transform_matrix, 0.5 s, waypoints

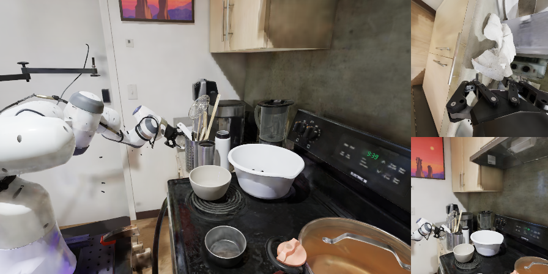R 543 711 9, 73 16 -67, 65 14 74, 66. Camera 230 -491 492, 33 88 -34, 93 -36 0
matrix: -0.210 0.653 0.728 0.543 0.978 0.139 0.158 0.711 0.002 0.745 -0.667 0.009; gripper: 0.066

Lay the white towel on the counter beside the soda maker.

matrix: -0.204 0.641 0.740 0.456 0.979 0.135 0.152 0.690 -0.002 0.756 -0.655 0.060
